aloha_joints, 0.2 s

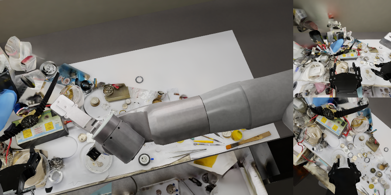R joints 71 1 -90 -76 129 35 -64, 435 129 70, 33 19 -93, 48 -88 -1, 33. L joints 10 39 -10 -124 -50 58 12, 460 311 159, 81 -10 -58, -14 -99 -2, 70. Camera 194 105 847, 36 -18 -92, -45 -90 0
[0.181, 0.685, -0.181, -2.172, -0.877, 1.007, 0.201, 1.00, 1.233, 0.010, -1.573, -1.333, 2.249, 0.617, -1.125, 0.47]

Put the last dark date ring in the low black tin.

[0.181, 0.685, -0.181, -2.172, -0.877, 1.007, 0.201, 1.00, 1.274, 0.113, -1.550, -1.284, 2.277, 0.716, -1.074, 0.48]
